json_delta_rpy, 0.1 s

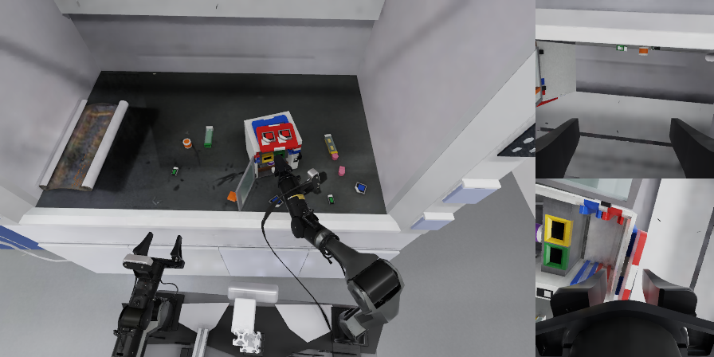R 426 -52 177, 94 35 -1, -8 24 97, 39. L 187 282 90, 99 -8 -7, 7 100 -7, 86. Camera -86 -37 940, 51 2 -86, 6 -100 1

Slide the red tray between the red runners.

{"right": {"position": {"x": 1.6, "y": -1.1, "z": 0.7}, "rotation": {"roll": 2.1, "pitch": 1.0, "yaw": -0.1}}}
